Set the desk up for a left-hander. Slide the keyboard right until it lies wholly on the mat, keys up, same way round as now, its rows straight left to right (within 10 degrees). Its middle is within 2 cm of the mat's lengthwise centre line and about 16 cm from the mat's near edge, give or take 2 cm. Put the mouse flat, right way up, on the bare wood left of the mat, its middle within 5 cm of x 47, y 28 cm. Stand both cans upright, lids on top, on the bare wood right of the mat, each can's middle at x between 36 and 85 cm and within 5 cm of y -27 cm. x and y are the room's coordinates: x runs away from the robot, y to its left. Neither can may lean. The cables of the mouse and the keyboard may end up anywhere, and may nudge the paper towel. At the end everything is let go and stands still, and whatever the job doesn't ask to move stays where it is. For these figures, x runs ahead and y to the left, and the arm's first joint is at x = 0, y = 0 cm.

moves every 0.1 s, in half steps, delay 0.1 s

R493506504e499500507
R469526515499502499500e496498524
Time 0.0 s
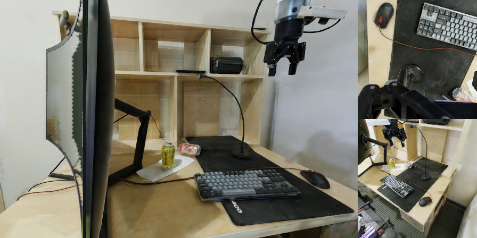C509 R590486381507599513405510472088e601417254

R433556532497506497500e489496554
R387592547497510497500e480496587
R346630554494514494500e466500618
R315664552493516493500e448508639
R293690538494518492500e428520654
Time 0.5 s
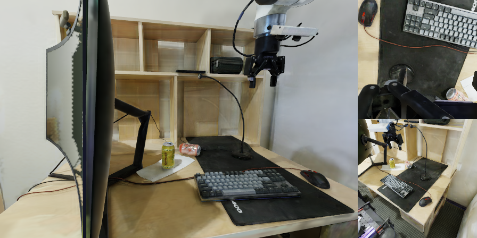C509 R569503386508599509403509476088e598417265

R352638531497512492500e442518617
R343646515497512492500e431530617
R333658496499514493500e418542613
R307684468499516493500e398554613
R355644473499512493500e418546584
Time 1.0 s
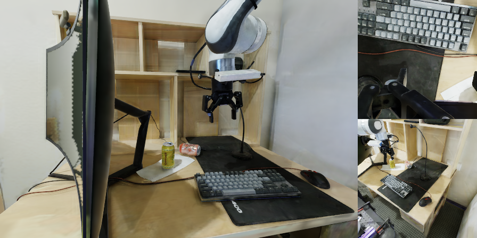C509 R535535383511599504402512484088e585421285

R362650458499512493500e410554577
R378644453500512494500e410558566
R382644443500512494500e412562556
R396630440500510494500e419558546
R426596458503508494500e437546533
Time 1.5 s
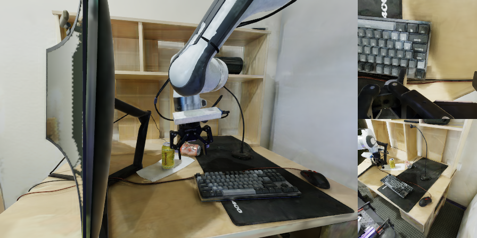C509 R509564368514599500402514489088e570430297

R459552488504506496500e463530520
R485516510504504499500
R496496521
R499490521
R500492517
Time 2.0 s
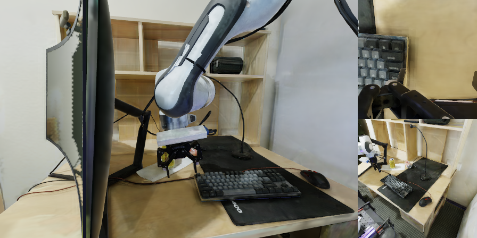C509 R504571365515599499402515491088e564434300

R503494514
R504496510
R504498507
hold
hold
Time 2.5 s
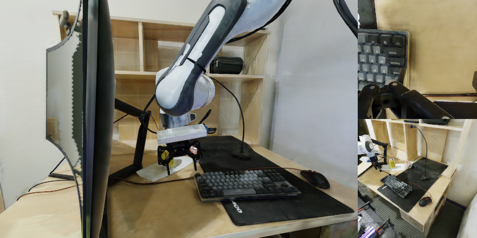C509 R505570367515599501402515492088e564434300

hold
hold
R508522497500500500460
R520544497500500500460
R530564495500500500460
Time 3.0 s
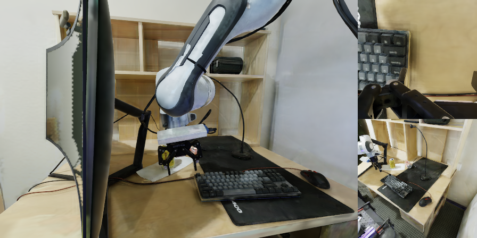C509 R505572367516599501402516492077e564435301

R534570497500500500460
R533566498500500500460
R524548498501500501460
R520536500501500501460
R518528498503500503460
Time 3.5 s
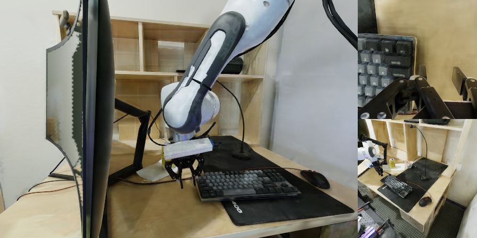C509 R510582367517599500402517492031e562438304

R518522498503500503469
R517520497501500501478
R518516498501500501487
R520516500
R521514501
